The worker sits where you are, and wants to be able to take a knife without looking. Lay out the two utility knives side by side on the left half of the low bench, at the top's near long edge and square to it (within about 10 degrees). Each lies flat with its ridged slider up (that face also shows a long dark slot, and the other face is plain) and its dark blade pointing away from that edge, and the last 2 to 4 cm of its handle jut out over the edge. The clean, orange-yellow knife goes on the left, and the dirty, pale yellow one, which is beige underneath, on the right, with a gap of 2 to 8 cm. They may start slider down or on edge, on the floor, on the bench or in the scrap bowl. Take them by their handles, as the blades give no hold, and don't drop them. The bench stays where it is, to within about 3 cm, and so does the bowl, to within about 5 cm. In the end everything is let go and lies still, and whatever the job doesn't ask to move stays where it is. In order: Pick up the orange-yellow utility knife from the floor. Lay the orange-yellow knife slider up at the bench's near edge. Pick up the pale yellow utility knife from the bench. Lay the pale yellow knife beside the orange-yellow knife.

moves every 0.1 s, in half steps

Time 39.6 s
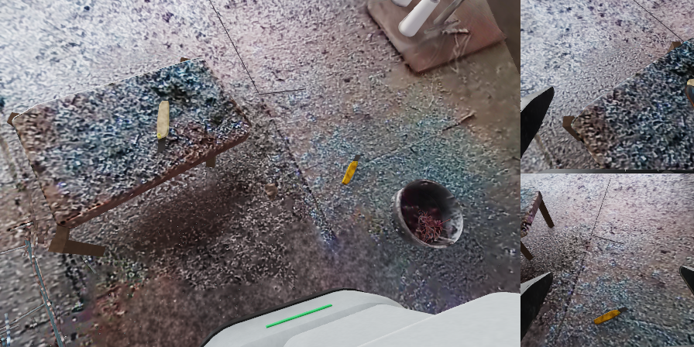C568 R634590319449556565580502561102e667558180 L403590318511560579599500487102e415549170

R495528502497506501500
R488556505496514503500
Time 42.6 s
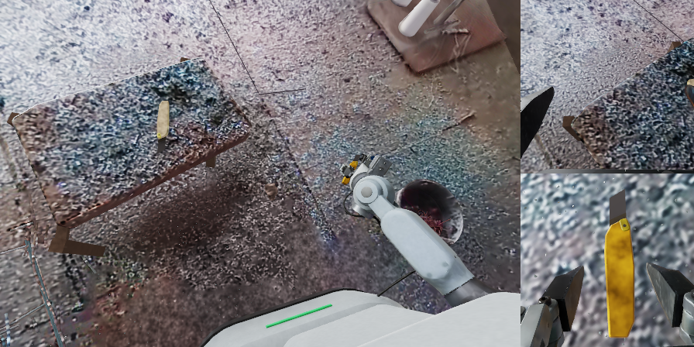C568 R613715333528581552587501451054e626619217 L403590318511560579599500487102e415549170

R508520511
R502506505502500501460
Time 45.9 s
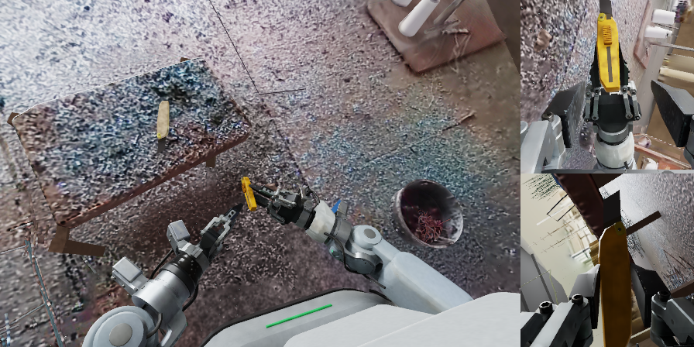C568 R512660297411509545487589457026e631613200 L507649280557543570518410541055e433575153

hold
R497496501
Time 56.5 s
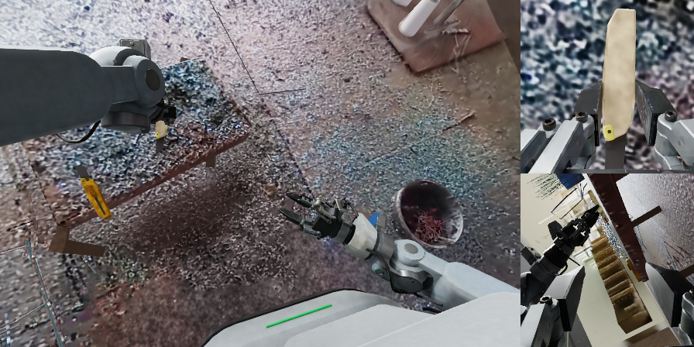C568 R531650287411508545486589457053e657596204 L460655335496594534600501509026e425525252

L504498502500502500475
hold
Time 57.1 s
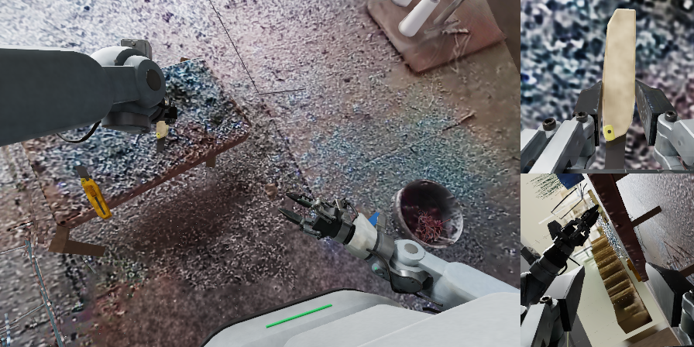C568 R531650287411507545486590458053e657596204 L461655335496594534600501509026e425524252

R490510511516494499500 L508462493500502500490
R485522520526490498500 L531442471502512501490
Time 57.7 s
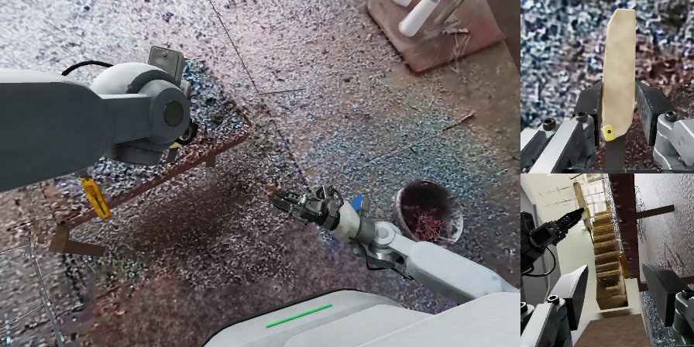C568 R525656292406495533491599490047e650606219 L476639321500591541598508483026e421516243

R481534528534484495500 L598506393511544505490
R482530531534486495500 L592542390509544505490
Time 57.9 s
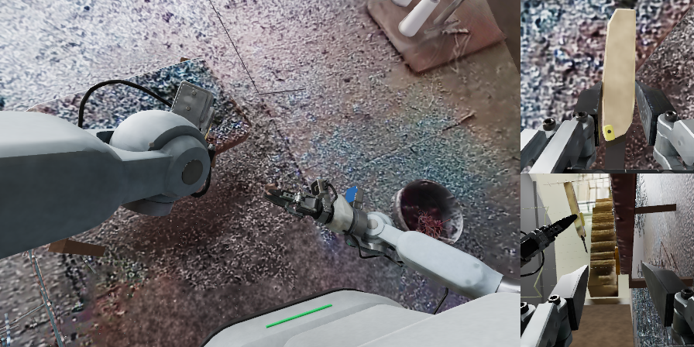C568 R523658294404492526492600502046e647609225 L486640312505588546594512468026e421517242

R481528533535486498500 L584566397509544505490
R481528533535484498500 L564600409506540505490
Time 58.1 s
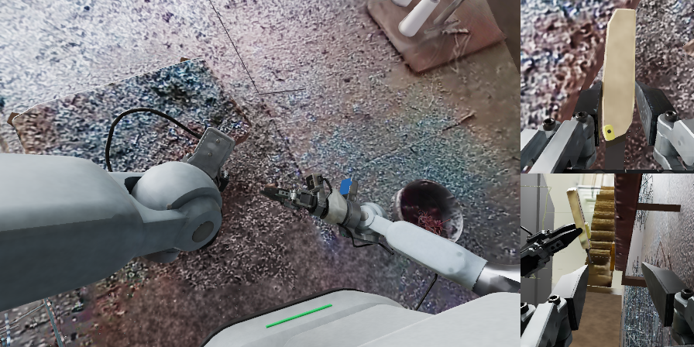C568 R520661296402489519492599515046e643612232 L494647303510586550587516454026e422521246

R481530533534484495500 L549618426506536505490
R488524528527488496500 L525608447502526505490
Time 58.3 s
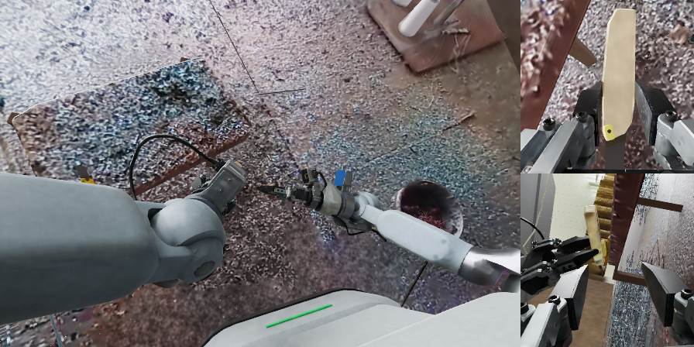C568 R519663299401488512492596526046e639613238 L499658297515585551580519443026e425529252

R491520522520490497500 L509588464500516504490
R496514512510494498500 L500546487501508503490
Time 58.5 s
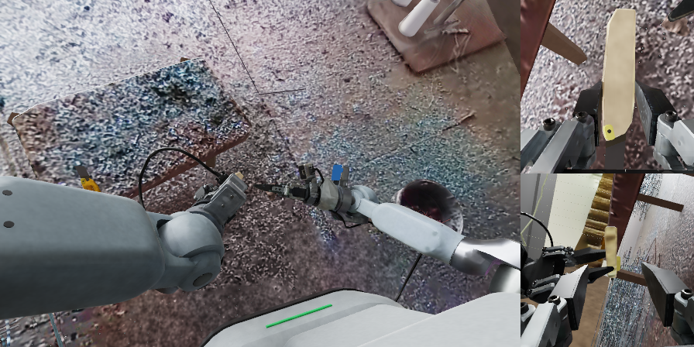C568 R518665300401488509492595531046e637614242 L500665295517585551577521440026e426533255

R500504509 L497518489
R501504503
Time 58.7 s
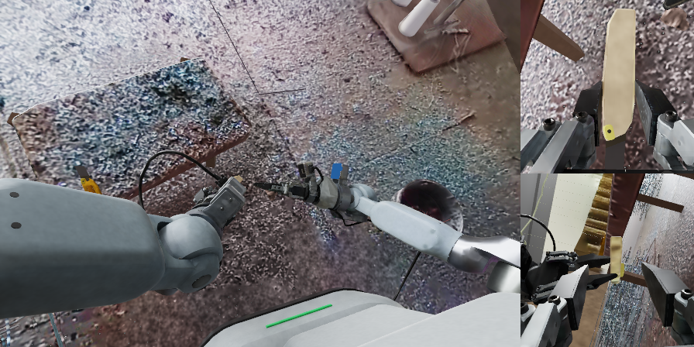C568 R518665301401488508491595532046e636614243 L500666295517585550577521439026e427534256

hold
hold
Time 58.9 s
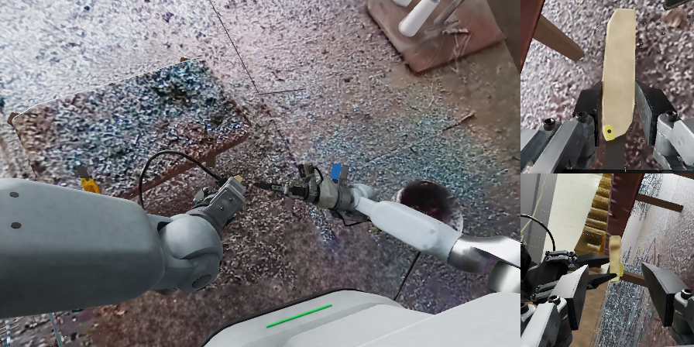C568 R518665301401488508492595532046e636614243 L500666295517585550577521439026e427534256

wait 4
R474496507498500499500
R446490513496502498500
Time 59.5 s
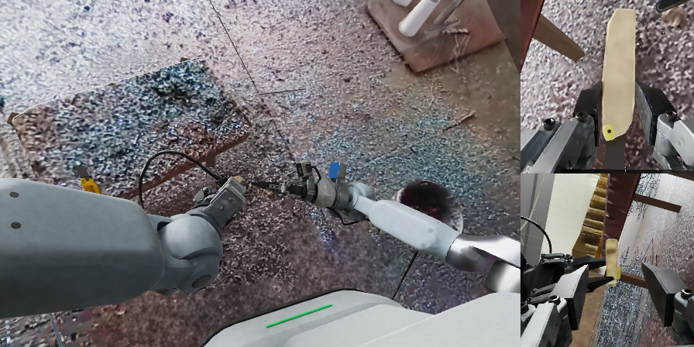C568 R514665302401490509493595531046e634615243 L500666294517585550577521439026e427534256

R431484512
R433486508
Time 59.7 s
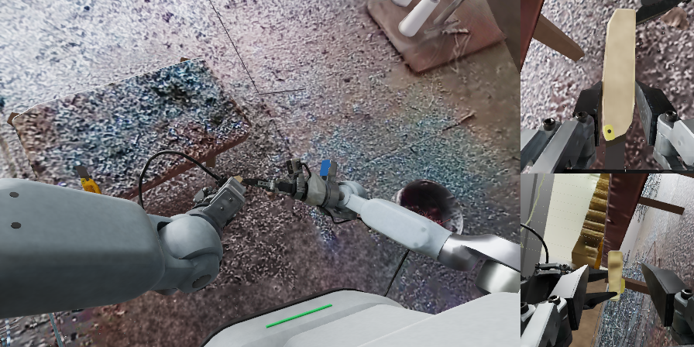C568 R507664303401489509493595530046e631616244 L500666294517585550577521439026e427534256

R457492505
R479498501
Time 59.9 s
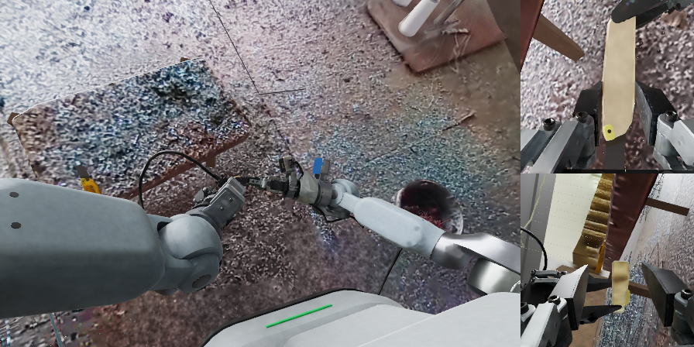C568 R504663303401489509492595531046e629617245 L500666294517585550577521439026e427534256

R496502500498500499460
R496500500498498499460
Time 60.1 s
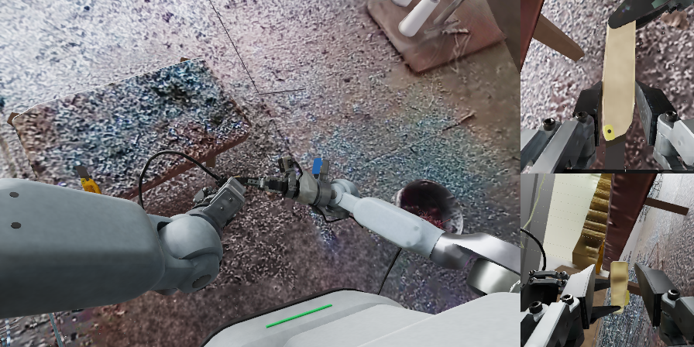C568 R503663303401489509493595530025e628617245 L500666294517585550577521439026e427534256

R500502500498500499465
R500498500500500500485
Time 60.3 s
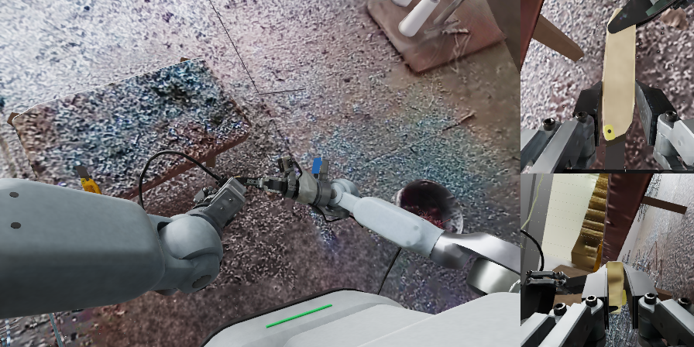C568 R503664303401490509493595530013e628617245 L500666294517585550577521439026e427534256

R500496500500500500487
R500496500500500500487
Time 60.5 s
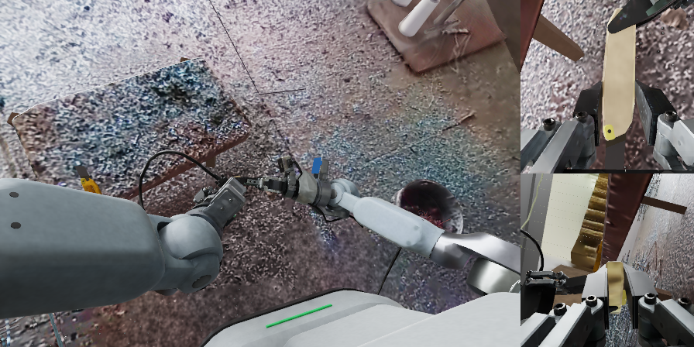C568 R503664303401490509493595530013e628617245 L500666294517585550577521439026e427534256

R500496500500500500487
hold
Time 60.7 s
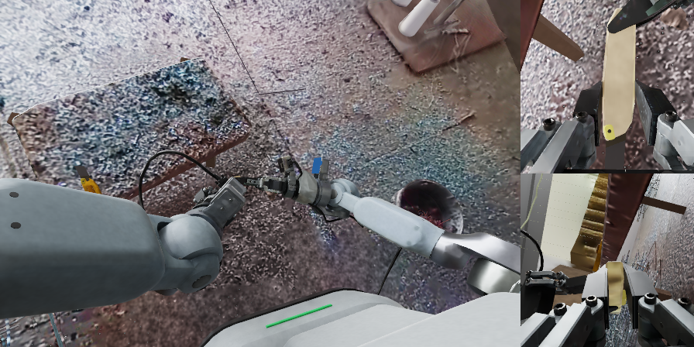C568 R503664303401490509493595530013e629617245 L500666294517585550577521439026e427534256

hold
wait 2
L497502501500500500529
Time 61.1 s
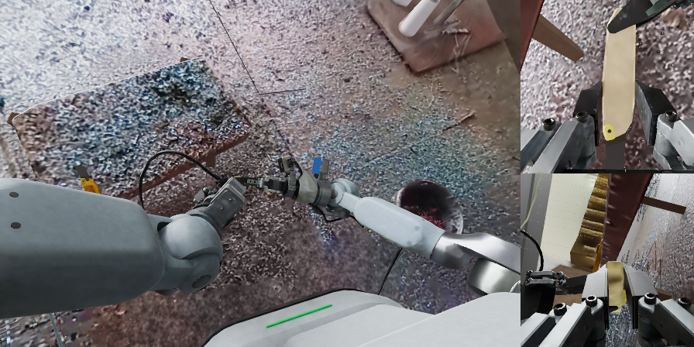C568 R503663303401490509493595530013e629617245 L500666294517585550577521439027e427534256

L497502501500500500529
L497500501502500501524
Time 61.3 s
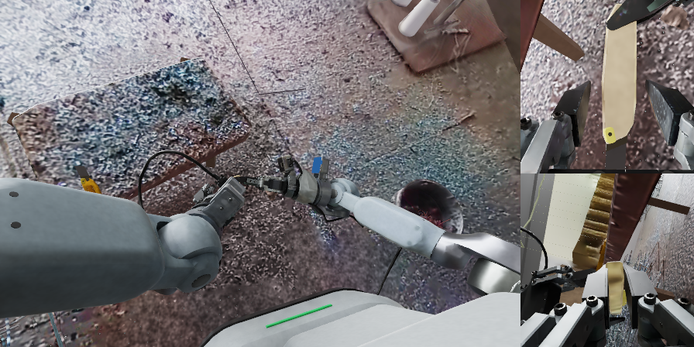C568 R503662303401489509492595530013e629617245 L499666295517585550577521439049e427534256

R502508501 L501500498500500500508
R502508501 L504500497
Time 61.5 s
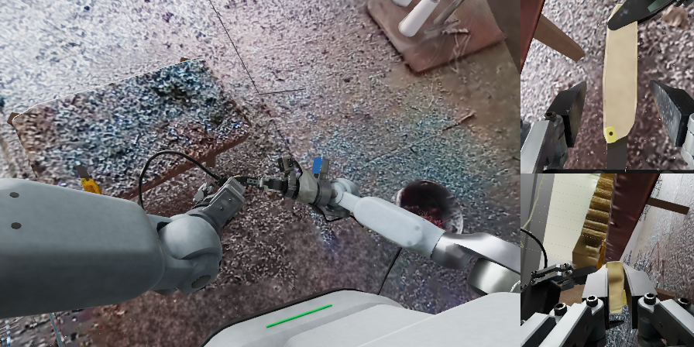C568 R503662303401490509493595530013e629617245 L499666294517585550577521439053e427534256

R500506500
hold
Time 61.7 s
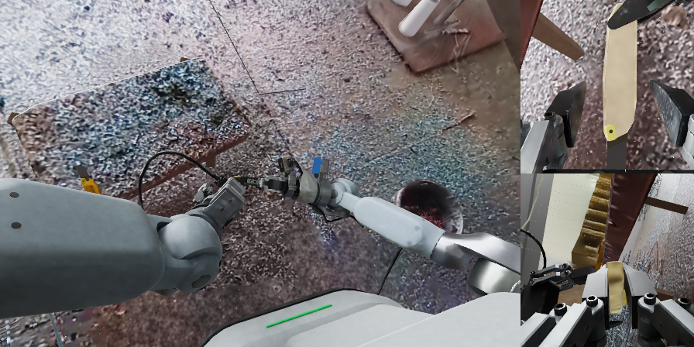C568 R503663303401490509493595530013e629617245 L499666294517585550577521439053e427534256

hold
R501508503504500500490 L498490495
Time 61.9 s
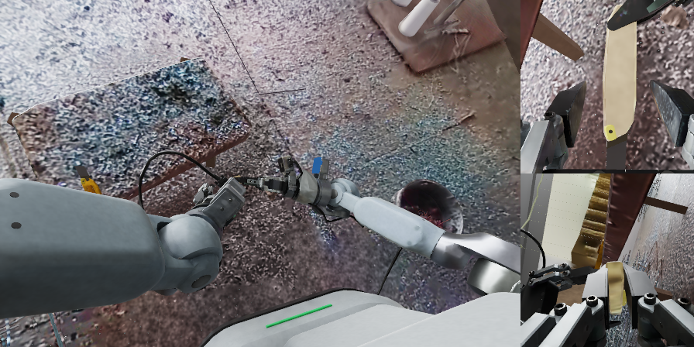C568 R503663303401490509493595530013e628617245 L500666294517585550577521439053e426534255

R499514506512500499490 L497482489
R492504498529502497490 L490468484
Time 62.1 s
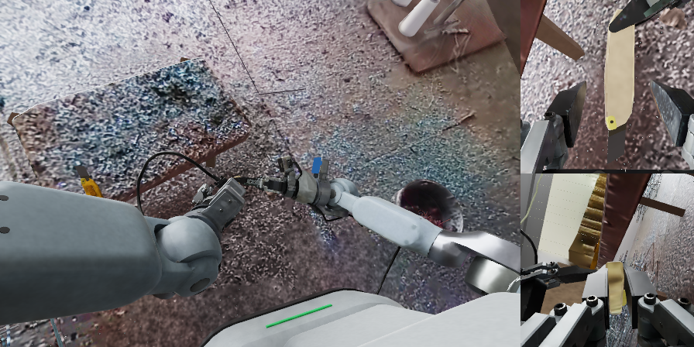C568 R503665304401490509494593537013e628617246 L499664293517585550577521439053e425532254

R485490486543502495490 L485458481
R478472468552500495490 L474454489501496498500
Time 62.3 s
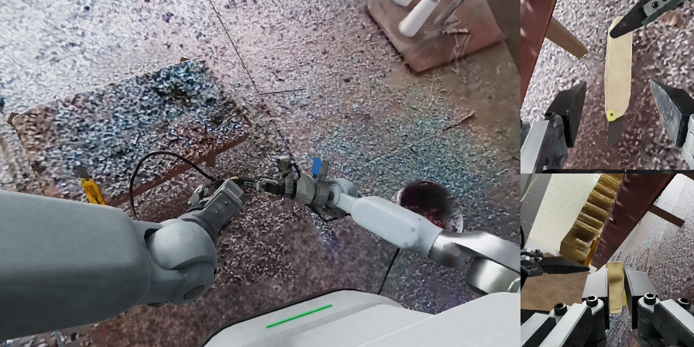C568 R501663302401491508497585553013e628617245 L497659291517585550577521440053e423528250

R475462460558500496490 L464452495
R469452455560498497490 L454450506503494499500
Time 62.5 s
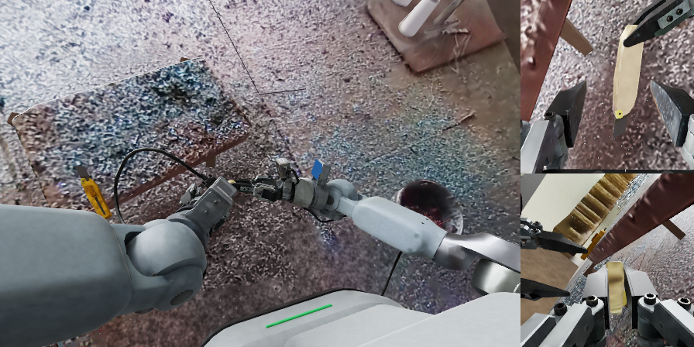C568 R498660298400492506498571571013e630617244 L493654291516585551578520441053e420524244

R468448452560496497490e515498479 L448448514504492497500
R470442453561496500490e513498480 L444450516505492496500
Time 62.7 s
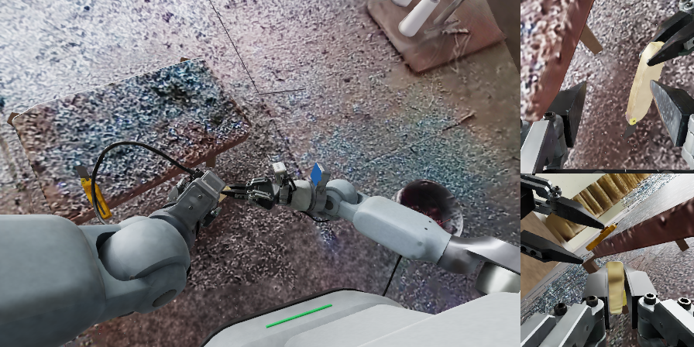C568 R495657294400493502498557582013e631616243 L489650292516584552580520443053e418520238

R471436460560498501490 L441450519505490496500
R472432459559496503490 L441452519504490497500
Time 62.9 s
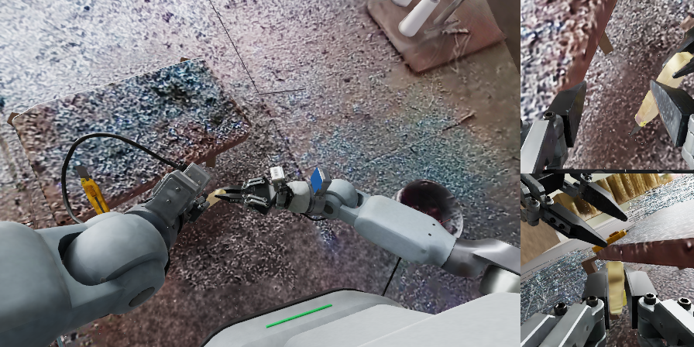C568 R492651291400493500498537593013e633616242 L484645294516583553582519446053e415516229

R473430457560496506490 L441450519505490496500e479482401
R473428457561496509490 L440452521505490496500e481492396
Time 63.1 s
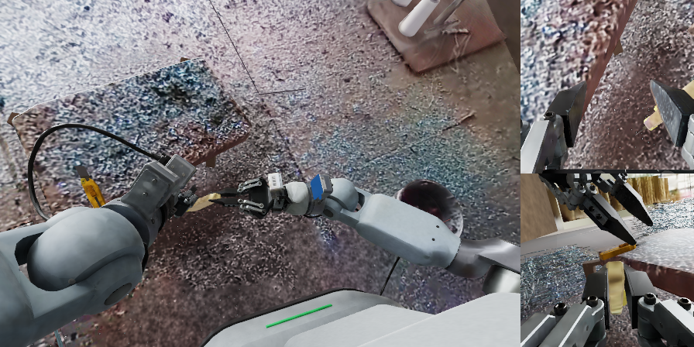C568 R489643286400491496496509599013e634615242 L477639296516582555584518449053e413513217

R474426458560494510490 L439454523505490496500
R474428458560494510490e492506485 L437452526507490495500
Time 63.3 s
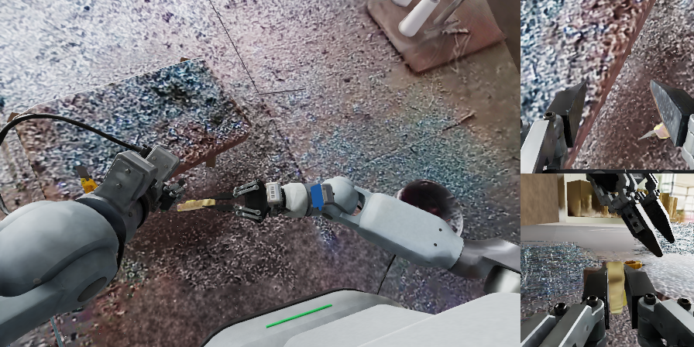C568 R487638282401490493494492599013e634615242 L473636297516581556586517451053e412513209

R474430462560496510490e486510479 L434452524507490495500
R469434468558498514490 L433454522507490495500
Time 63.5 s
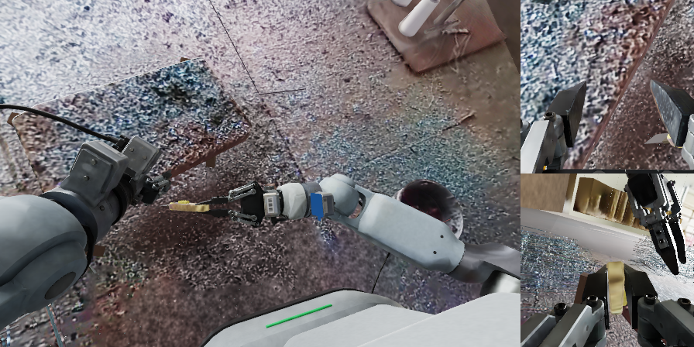C568 R483630277401489488492464593013e632616240 L465630300516579559588515455053e411512199

R465442468559498512490 L433454522506488496500
R456462475559500508490 L434454520506490496500
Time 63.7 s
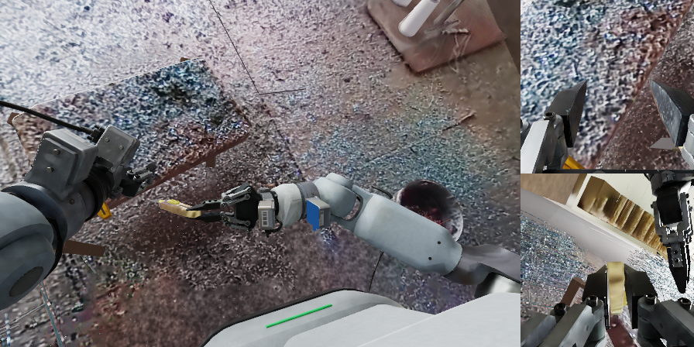C568 R479627274402490485493443582013e630618239 L459625302516578561590514459053e413510194

R452472484559502508490 L436452519507492495500
R443492502560506506490 L431454516507490495500
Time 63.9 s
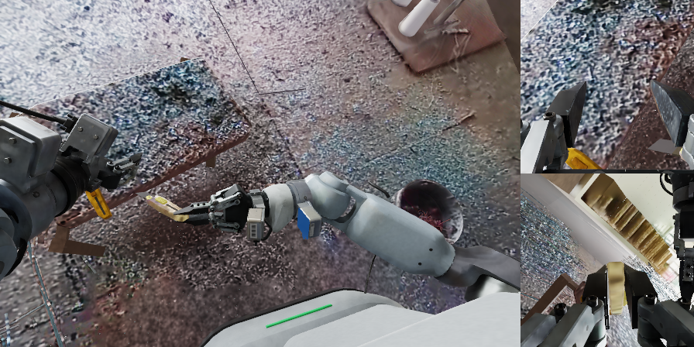C568 R474625273402492484495426567013e625619238 L453620303516576563591513461053e414506191

R435506514559510503490 L431454516507490495500
R429522529555514501490e451510525 L432454515507490495500
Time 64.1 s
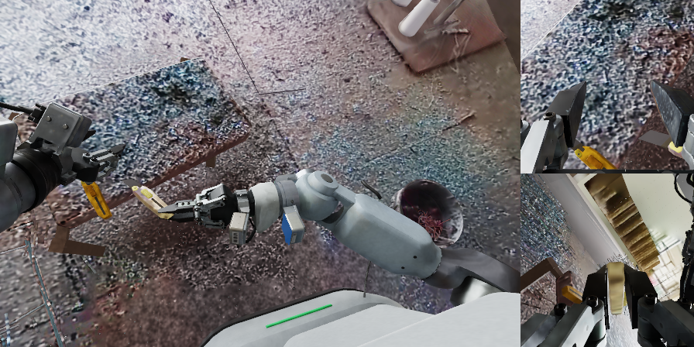C568 R469627274401494485497415553013e620621238 L449617304516574565592512464053e416502189

R427532537555518501490e457504541 L432452515507490495500
R426542543555520497490 L433452513507490495500
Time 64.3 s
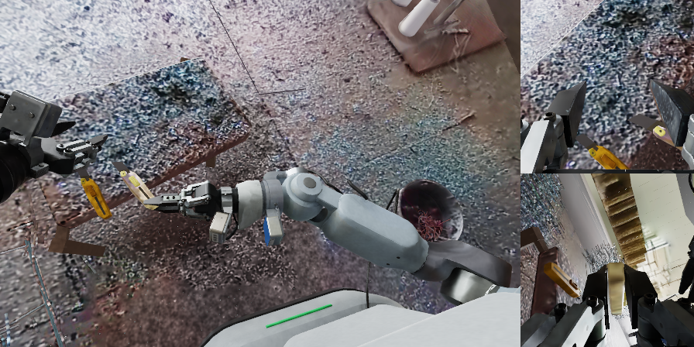C568 R459631280400497494501404528013e615622242 L441611306516572568594510468053e418498187

R424542542553520498490 L433452513509492496500
R442530538543518500490e459498540 L444462507506492496500
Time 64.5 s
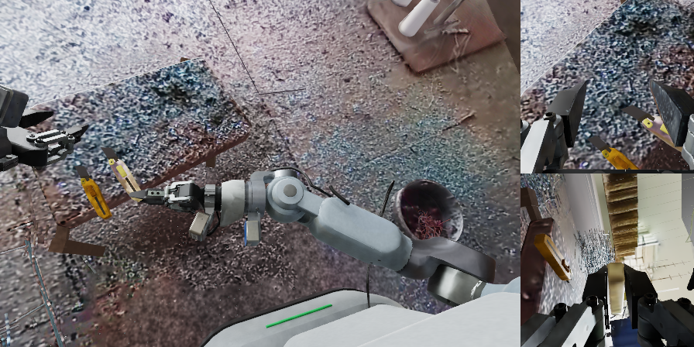C568 R452634285400498501502401510013e609622245 L435606307516569570595509470053e420496185

R459524528530512498490e475494544 L455472504505494498500
R480514512517504497490 L478486504
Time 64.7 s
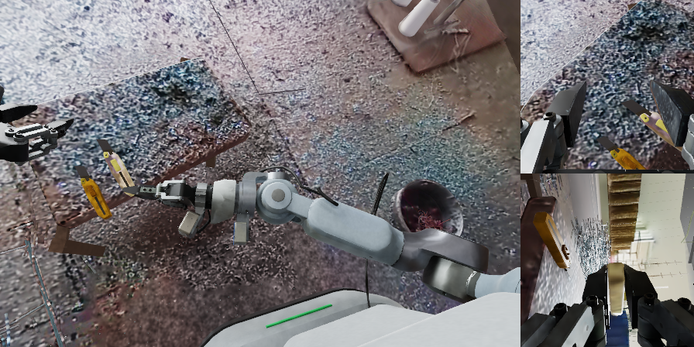C568 R449637288400499505501400500013e607622248 L432604308515568572595509472053e421495184

R492504503 L488498501
hold
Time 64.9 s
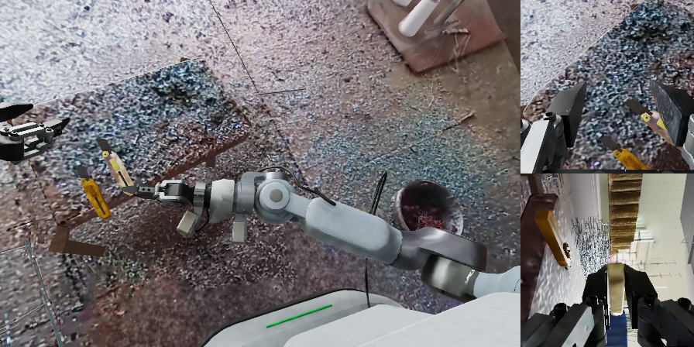C568 R448637288400499505501400499013e607622249 L432603308515568572596509472053e421495184

hold
R500496500
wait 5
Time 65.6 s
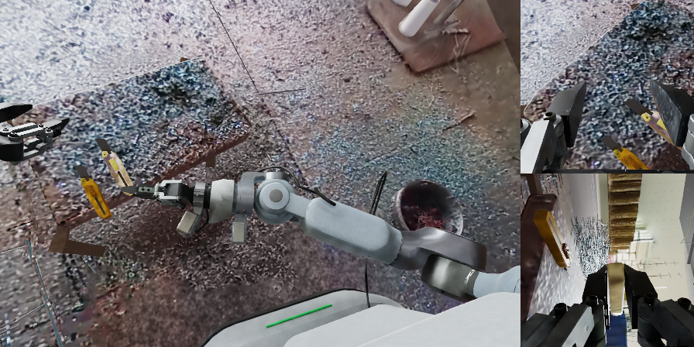C568 R448637288400499505501400499013e607622249 L431604308515568572596509472053e421495184

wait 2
R501528498
R503556495499502502490
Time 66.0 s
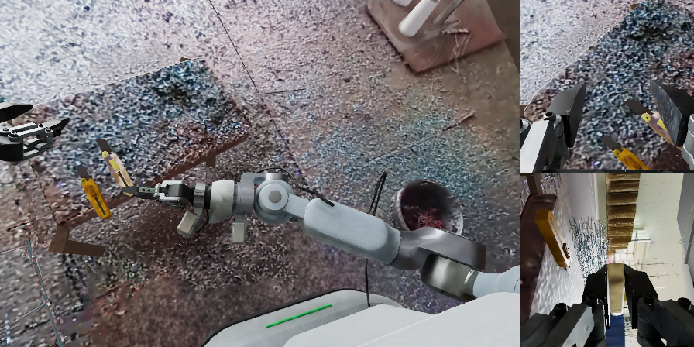C568 R448639288400497505503400499013e606622249 L431604308515568572596509472053e421495184

R503578495
R503582495496502498490e489498512
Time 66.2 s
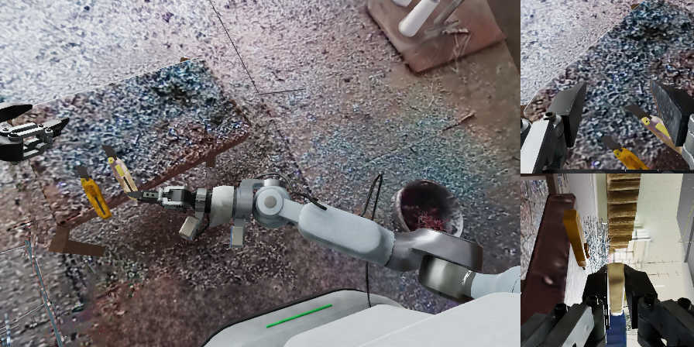C568 R449644287400497505503400499013e605622248 L431604308515568572596509472053e421495184

R502558496e494496520
R501534498
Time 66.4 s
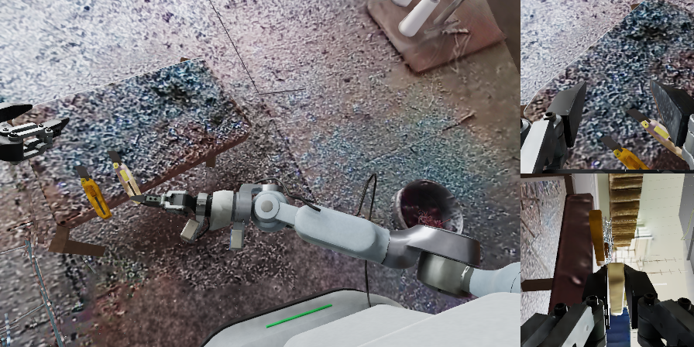C568 R449651287400497506503400500013e604622251 L431604308515568572596509472053e421495184

R500516500
R499512502
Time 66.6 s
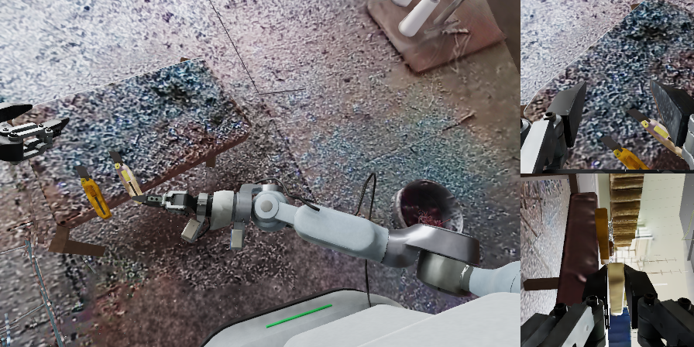C568 R449653287400498506502400500013e604621251 L431604308515568572596509472053e421495184

R498506499501500498534
R498502499500500500534e503496511
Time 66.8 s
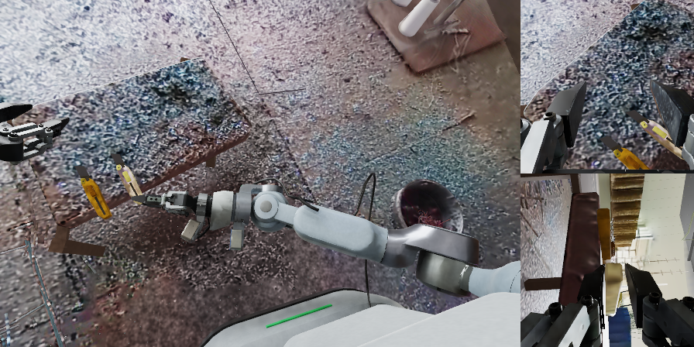C568 R449653287400497506503400500027e604621251 L431604308515568572596509472053e421495184

R498502499500500500528e503496511
R503506499501500498510
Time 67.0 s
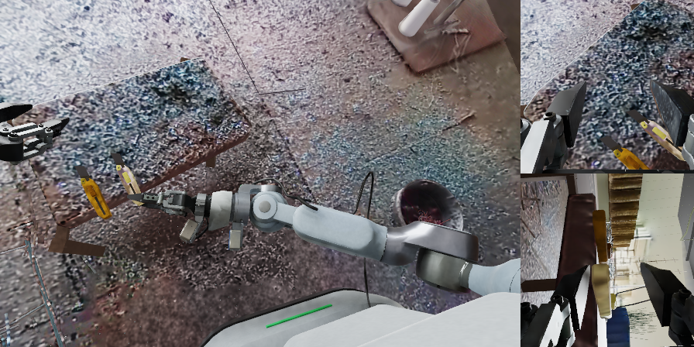C568 R448652287400497506503400500045e604621252 L431604308515568572596509472053e421495184

R504508500
R503506499
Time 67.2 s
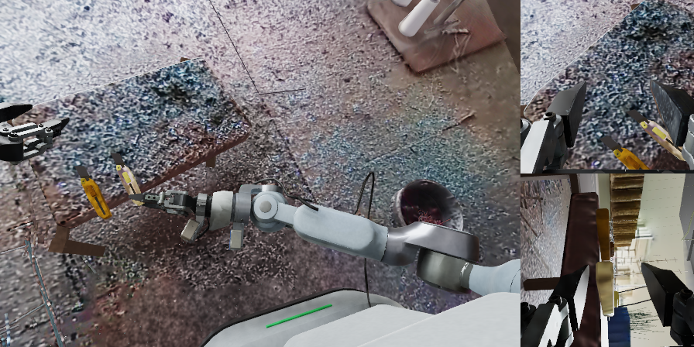C568 R449653287400498506502400500046e604621252 L431604308515568572596509472053e421495184

hold
hold
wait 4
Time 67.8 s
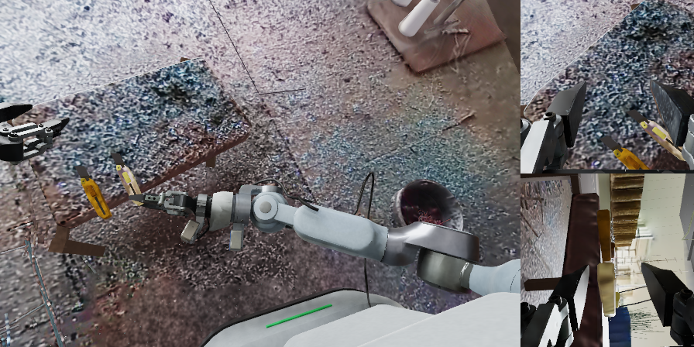C568 R449653287400498507502400500046e604621252 L431604308515568572596509472053e421495184

R500504500500500500484
R500508500500500500484
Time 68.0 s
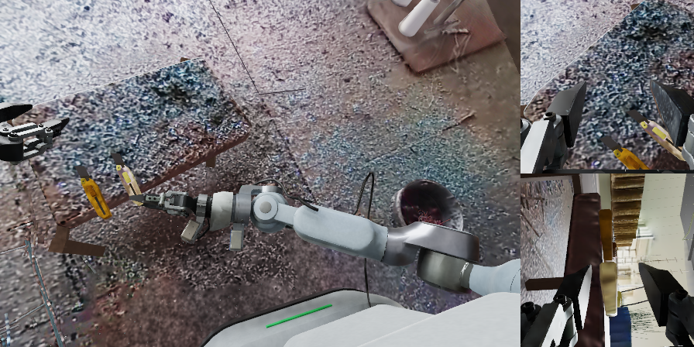C568 R449654287400498507502400500037e604621252 L431604308515568572596509472053e421495184

R500504500500500500460
R497498501500500500467
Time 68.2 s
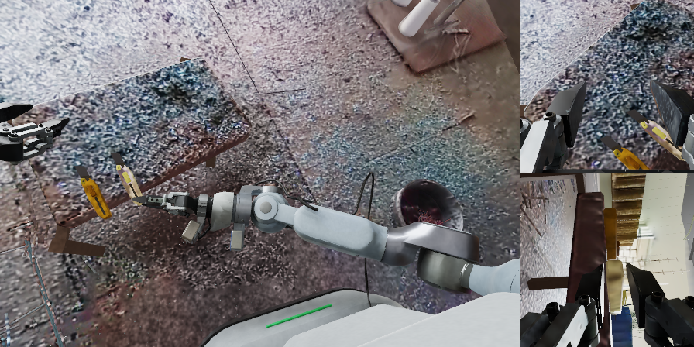C568 R449655287400498507502400500016e604621252 L431604308515568572596509472053e421495184

R497494501500500500480
R498494499500500500488
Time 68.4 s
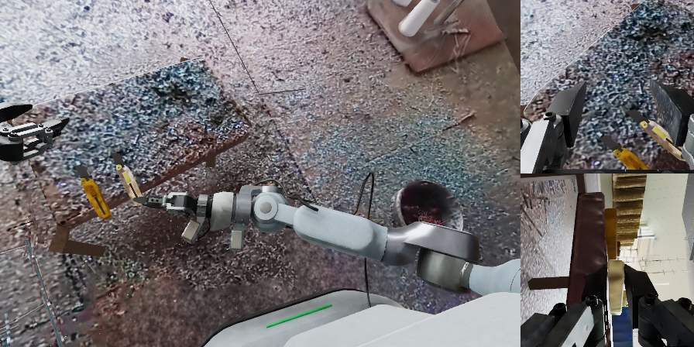C568 R449655287400499507501400500013e604621252 L431604308515568572596509472053e421495184

R498494499501500503487
R497496501501500503487
